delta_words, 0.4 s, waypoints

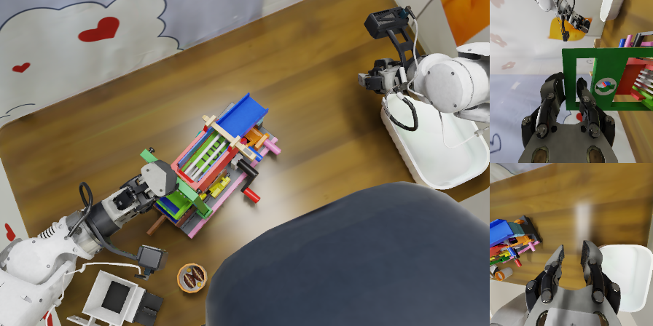R 244 850 361, -36 84 40, 91 22 36, 33. L -126 759 145, 82 -1 57, 1 100 1, 21. Camera 1030, 0 98 21, 100 0 0

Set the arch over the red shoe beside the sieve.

R right 0 tipaway 0 open 1 L down 9 tipaway 0 close 21
